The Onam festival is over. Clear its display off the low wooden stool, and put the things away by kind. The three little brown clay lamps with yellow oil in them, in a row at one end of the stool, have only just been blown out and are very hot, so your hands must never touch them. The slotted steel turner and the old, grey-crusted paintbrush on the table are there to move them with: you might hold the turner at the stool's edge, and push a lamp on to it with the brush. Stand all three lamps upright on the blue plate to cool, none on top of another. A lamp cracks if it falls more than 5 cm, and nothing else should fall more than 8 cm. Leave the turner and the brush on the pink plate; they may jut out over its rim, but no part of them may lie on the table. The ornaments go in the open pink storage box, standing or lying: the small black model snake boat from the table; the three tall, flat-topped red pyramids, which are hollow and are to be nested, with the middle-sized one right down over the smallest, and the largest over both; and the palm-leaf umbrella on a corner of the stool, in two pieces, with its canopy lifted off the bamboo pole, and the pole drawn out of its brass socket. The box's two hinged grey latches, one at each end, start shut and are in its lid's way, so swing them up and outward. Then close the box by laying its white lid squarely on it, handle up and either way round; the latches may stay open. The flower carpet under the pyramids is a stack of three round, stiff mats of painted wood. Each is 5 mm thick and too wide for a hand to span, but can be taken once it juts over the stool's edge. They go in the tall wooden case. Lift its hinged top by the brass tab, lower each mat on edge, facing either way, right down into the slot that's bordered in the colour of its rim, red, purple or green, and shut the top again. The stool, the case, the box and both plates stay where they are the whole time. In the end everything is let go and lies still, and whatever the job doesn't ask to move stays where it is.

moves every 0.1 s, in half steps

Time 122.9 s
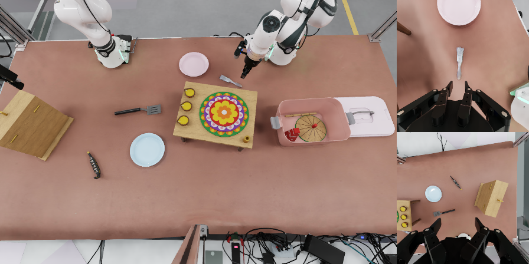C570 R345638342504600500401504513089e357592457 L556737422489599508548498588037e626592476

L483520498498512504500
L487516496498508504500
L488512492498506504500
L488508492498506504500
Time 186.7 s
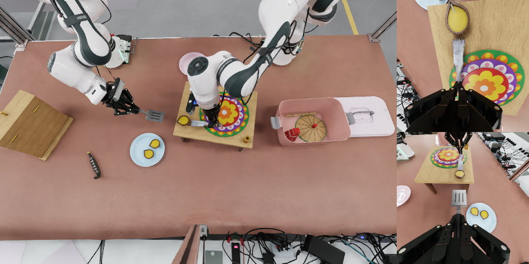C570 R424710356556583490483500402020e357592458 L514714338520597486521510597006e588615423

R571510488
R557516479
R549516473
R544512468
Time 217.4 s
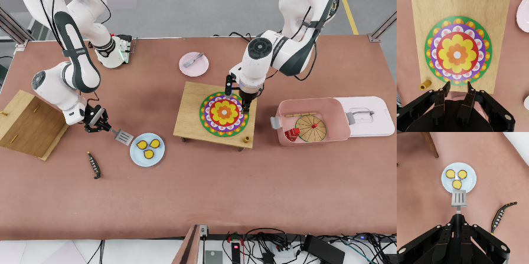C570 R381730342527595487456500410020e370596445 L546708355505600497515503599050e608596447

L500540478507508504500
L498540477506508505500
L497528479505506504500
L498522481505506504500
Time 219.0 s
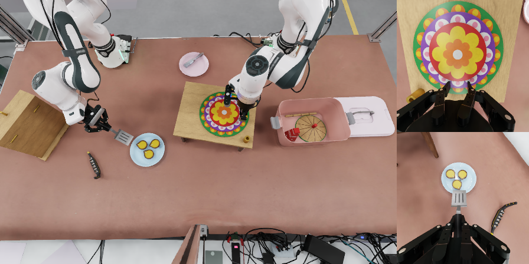C570 R381730342527595487456500410020e370596445 L545720352504600499517500599050e606599440

L504498493
L503498495
hold
L496498500
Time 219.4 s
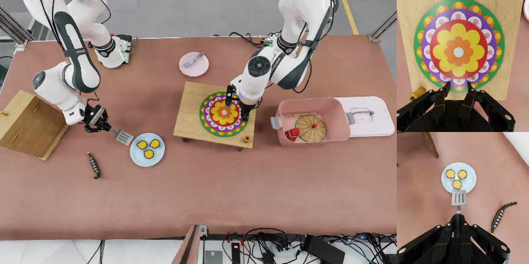C570 R381730342527595487456500410020e370596445 L546720351504600499518500598050e606599439

L493498501
L493498501
L493498501
L494500504
L494502504
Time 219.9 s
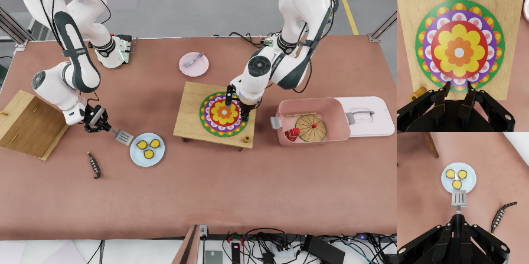C570 R381730342527595487456500410020e370596445 L546719351504600499518500598050e606599439

L496502505
L496502503
hold
hold
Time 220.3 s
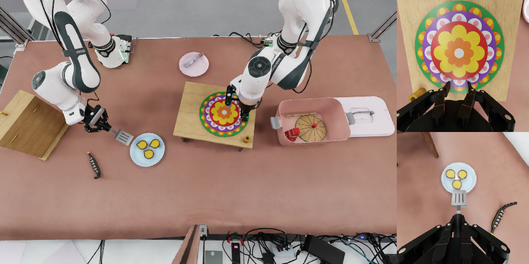C570 R381730342527595487456500410020e370596445 L546720351503600500518500598050e606599439

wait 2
R521498521501492498490
R542496543504486497490
R560492565504480495490
R557490566503484495490
R565486576503484490490
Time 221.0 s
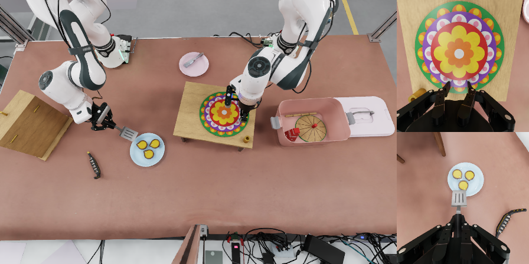C570 R387732347526596491463501407020e369596446 L545720351503600500518500598050e606599439

R570482585502482487490
R575482592503480486490
R563482580502484487490
R565484581500484487490
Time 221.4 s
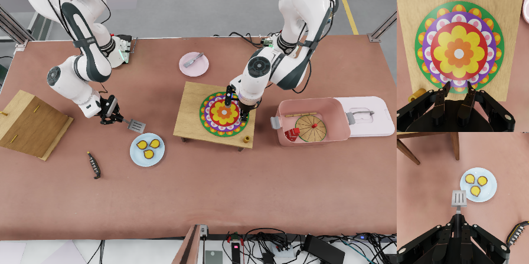C570 R396731356530595496472505404020e365594450 L546720351503600500518500598050e606599439

R566486583500484487490
R572488591500482487490
R560488578499484488490
R562488579498484490490
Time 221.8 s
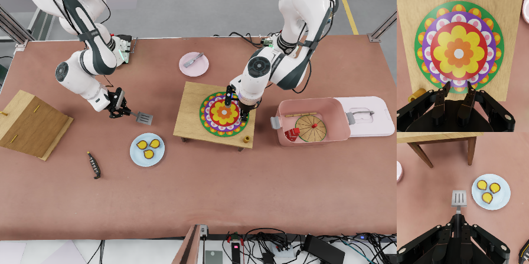C570 R404731364533594500479508403020e362593452 L546720351503600500518500598050e606599439

R563490580498482490490
R569492587499480488490
R557492575496484489490
R558492577497484488490
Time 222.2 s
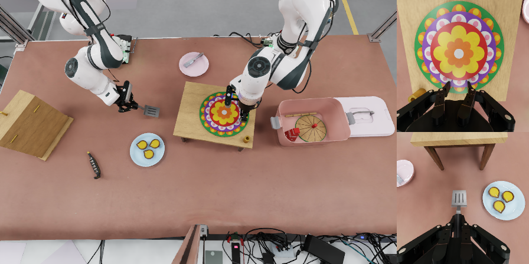C570 R413732374535594505488510401020e360593455 L546720351503600500518500598050e606599439

R562490579498482486490
R571490588499480484490
R562490575498484486490
R564490578499484484490
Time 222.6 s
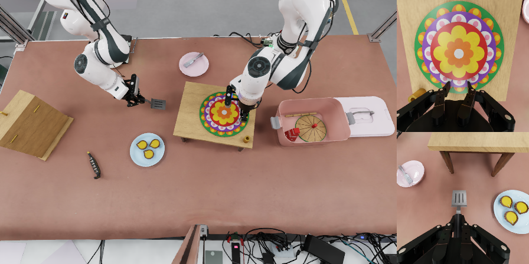C570 R421732382536593510497511401020e360593456 L546720351503600500518500598050e606599439

R566492579499482484490
R572492586497480483490
R557492575498484486490
R558492577499484484490
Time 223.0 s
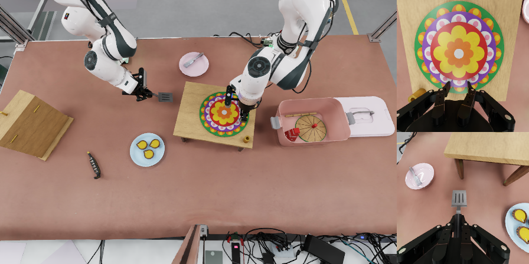C570 R430733391538591514507512401020e361592457 L546720351503600500518500598050e606599439

R560490578499484484490
R566490583498482481490
R554492573499486484490
R553492575499486484490
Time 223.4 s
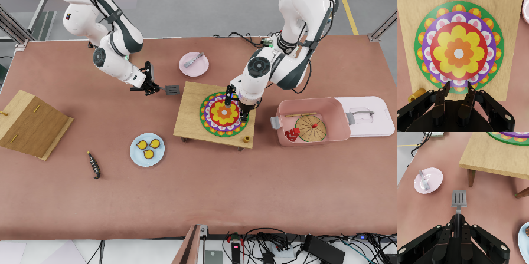C570 R439733400542589518516513402020e362592457 L546720351503600500518500598050e606599439

R554494575499484484490
R561496581497482483490
R548498570497486488490
R548502570497486488490
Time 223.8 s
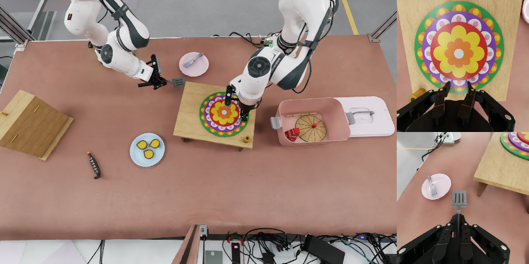C570 R448732410546586523524513404020e364592458 L546720351503600500518500598050e606599439

R548504570497486488490
R553508575497484488490
R540512560497486492490
R542516560497486492490
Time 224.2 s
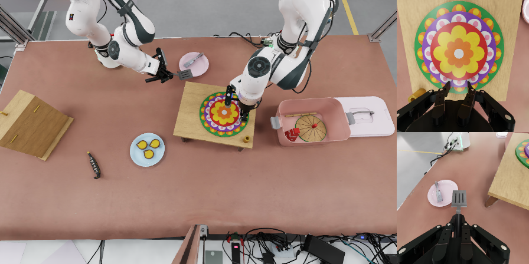C570 R456731419549583527532511406020e366592459 L546720351503600500518500598050e606599439

R549516559495486491490
R560514565496484489490
R551512551495486491490
R552512552495486491490
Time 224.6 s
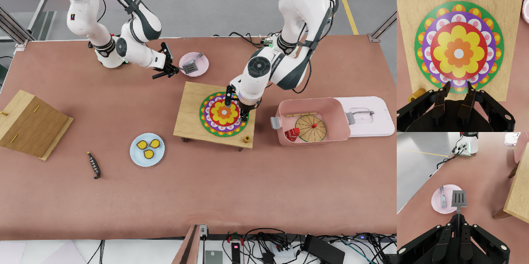C570 R463732428551581530539509408020e370593460 L546720351503600500518500598050e606599439

R555512556496486489490
R562512564497484488490
R550512553498486490490
R552514557498486490490
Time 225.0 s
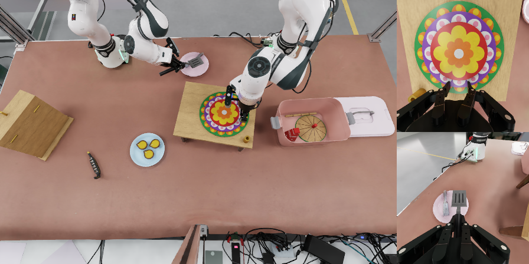C570 R472732437553578534547506412020e376594461 L546720351503600500518500598050e606599439

R556514558498486490490
R563512566499484488490
R550512553498486490490
R549528550498488490490
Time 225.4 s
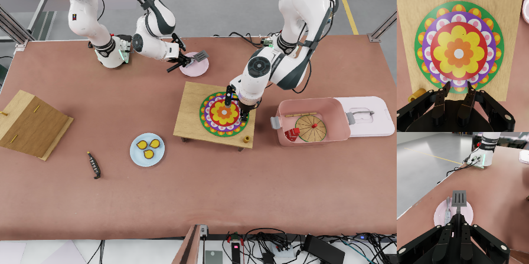C570 R481733446554575538554504416020e382595463 L546720351503600500518500598050e606599439

R548542548498488490490
R540546542497490492490
R529560527495492496490
R517566515496496498490
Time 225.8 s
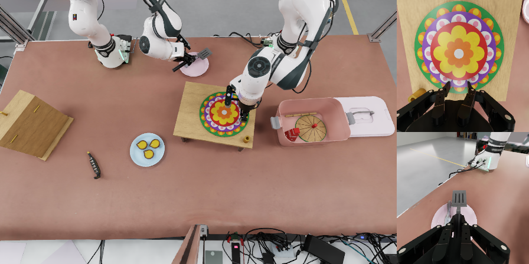C570 R486739452555573541558502419020e390598465 L546720351503600500518500598050e606599439

R511566505
R506560501
R505548498
R504536497497500496490
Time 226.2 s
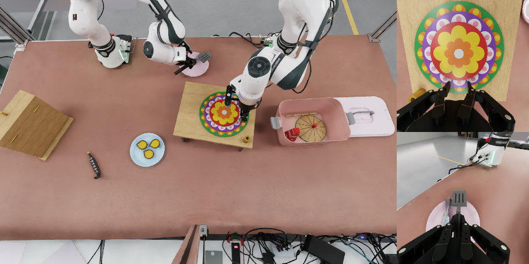C570 R487747453554573541559502419020e398602465 L546720351503600500518500598050e606599439

R504526497
R501522498
R499520497
R497522496
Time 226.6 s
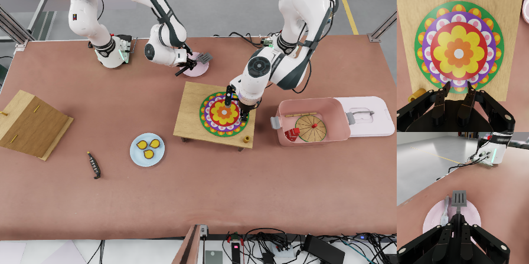C570 R488750453555573541559502419020e401603466 L546720351503600500518500598050e606599439

R497524496
R498520495
R498514495
R498508495
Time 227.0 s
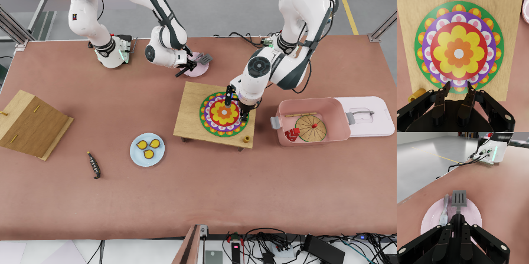C570 R487752453554573541559502419020e403605466 L546720351503600500518500598050e606599439

R498504495
R497502496
R497502496
R495504497
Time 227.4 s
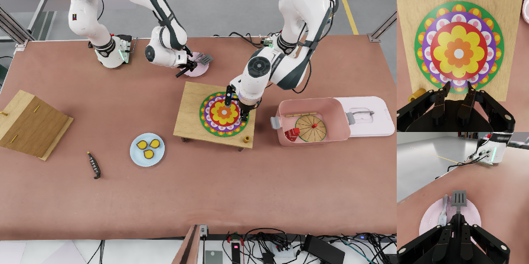C570 R488752453555573541559501419020e403605466 L546720351503600500518500598050e606599439

R494504499
R493502501
R493502501
R495500502
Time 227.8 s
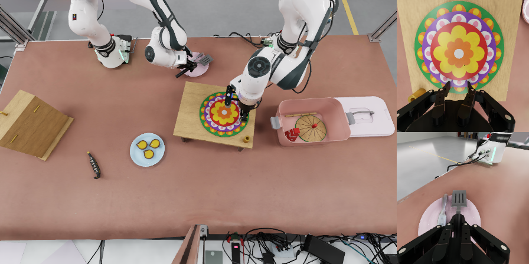C570 R488753453556573540559500419020e404605466 L546720351503600500518500598050e606599439

R495498502
R495498502
R495498502
R497498501
R499496502
R499496502
R499496502
R499496502
R499496502
R499496502
R499496502
R499496502
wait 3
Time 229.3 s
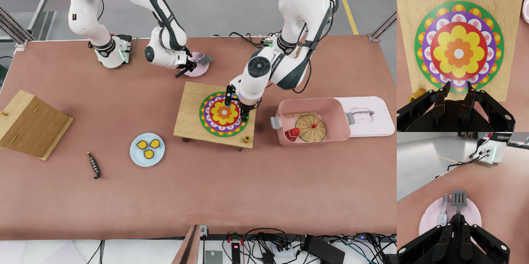C570 R487753453555573540559500419020e404605466 L546720351503600500518500598050e606599439

R498496499500500500523
R498496499500500500523
R501496498500500500523
R501498498500500500514
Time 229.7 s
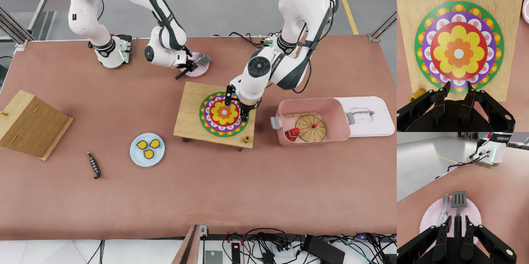C570 R487753453556572541559500419041e403605466 L546720351503600500518500598050e606599439

hold
R496504498
R496506498
R497504496
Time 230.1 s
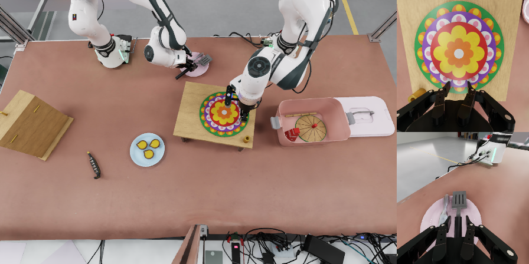C570 R487752453556572541559500419043e403605466 L546720351503600500518500598050e606599439

R499504497
R499504497
R501504498
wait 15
R501454498
R501404498
R495372488504508502500
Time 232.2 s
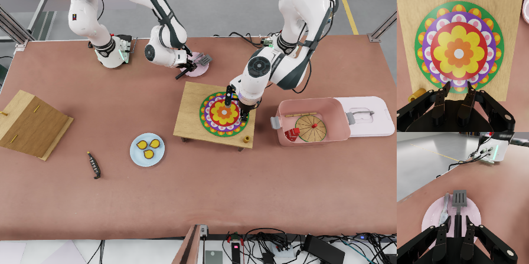C570 R486752452553574541560501420043e402604465 L546720351503600500518500598050e606599439

R487346480507516499500
R460364467515526501500
R434394457521532503500
R428430460520530505500
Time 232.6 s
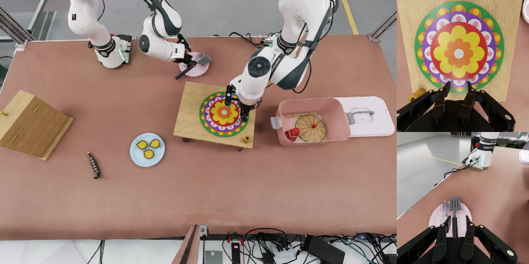C570 R485734445555575537550506414043e386596463 L546720351503600500518500598050e606599439

R424450456521532508500
R424458456522534509500
R435464464521530508500
R433460460521532508500
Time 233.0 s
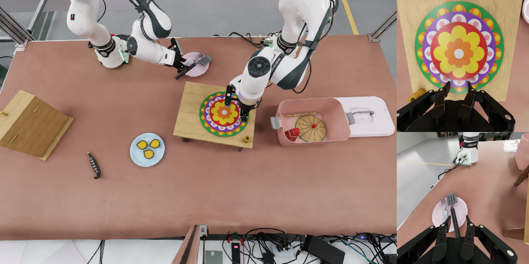C570 R476730436557575534535516408043e377594461 L546720351503600500518500598050e606599439

R432456458522534509500
R438456463522532506500
R437452460522534506500
R433452459522534506500
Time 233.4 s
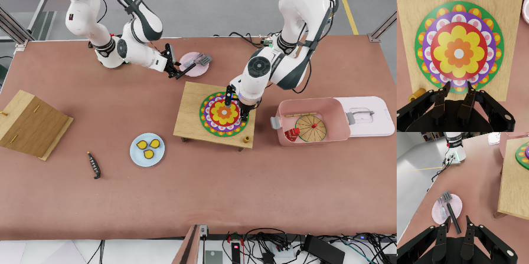C570 R468728426557576531518525405043e370593460 L546720351503600500518500598050e606599439

R440456468520530505500
R437454465521532503500
R435454464522534504500
R441458471522532504500
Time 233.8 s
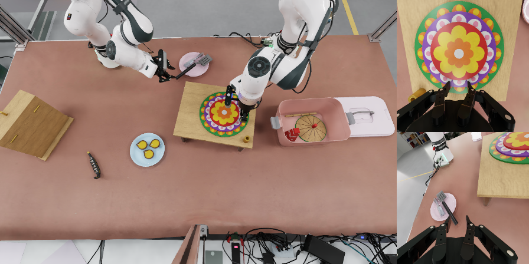C570 R460724417557578526500532405043e363592460 L546720351503600500518500598050e606599439

R438456472523534502500
R433454474525534503500
R441458485524530501500
R435456484526532502500
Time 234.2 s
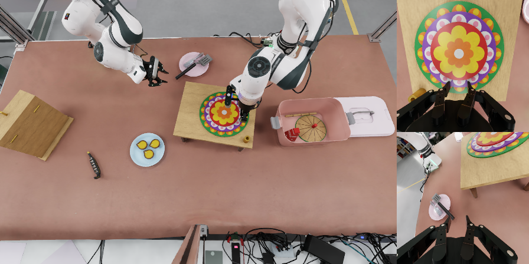C570 R451721408557579523482539410043e356592461 L546720351503600500518500598050e606599439

R430456484527534500500
R437460492524530501500
R432458494525530499500
R427456495525534499500
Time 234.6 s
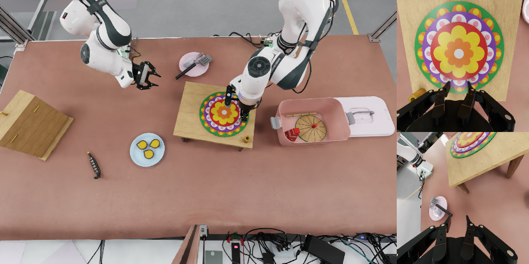C570 R443718402557579521468545417043e351592463 L546720351503600500518500598050e606599439

R435460502523530498500
R429458503524532496500
R425458508524532496500
R432462511522530495500
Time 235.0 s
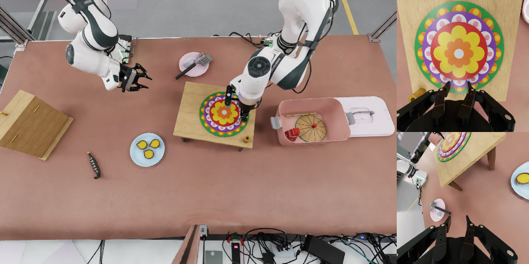C570 R430715397558579518451552430043e344593468 L546720351503600500518500598050e606599439

R428460511522532495500
R424460510523534494500
R431462513522530495500
R428460511522532495500
